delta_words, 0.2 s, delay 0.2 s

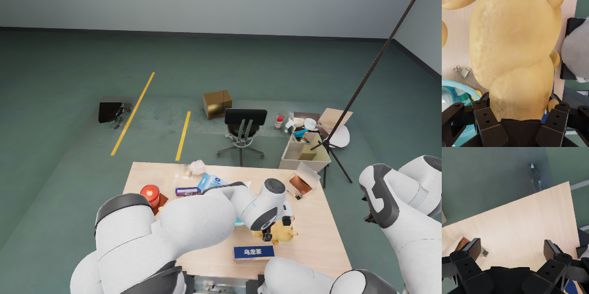R 602 754 291, 0 100 0, -36 0 -93, 85. L 206 888 247, 6 99 -15, 1 -15 -99, 64. Camera 1064, 2 78 63, 100 -2 0

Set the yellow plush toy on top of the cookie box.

R right 0 L left 69 down 6 near 52 tipaway 2 ccw 3 tipleft 1 close 39
